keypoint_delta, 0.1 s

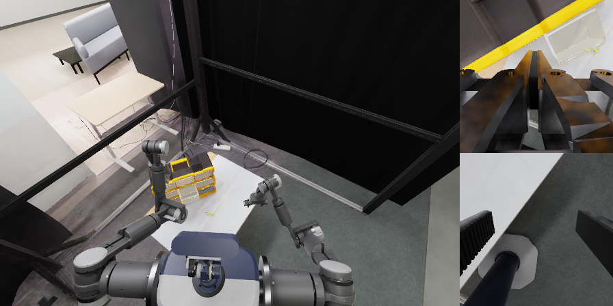R 147 1168 568, -1 98 21, 100 0 8, 75. L -364 995 637, 1 100 10, 99 0 -11, 0. Camera 1355, 0 76 65, 100 0 0

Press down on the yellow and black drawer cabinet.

R440508485494494514493494529 L526502528502498510502498511
